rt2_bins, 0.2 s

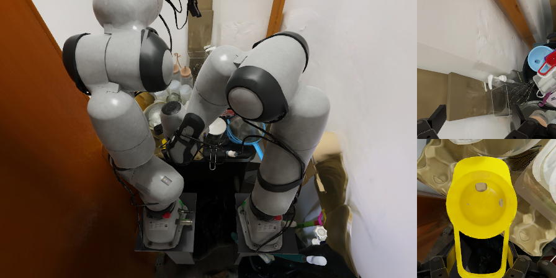R 241 165 102, 10 7 -99, 57 -82 0, 71. L 687 65 574, 53 -29 -80, -85 -8 -53, 89. Camera -309 -5 959, 60 3 -80, 2 -100 -2

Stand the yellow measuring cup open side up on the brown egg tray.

0 130 127 127 128 128 128 26 128 128 128 128 128 128 0
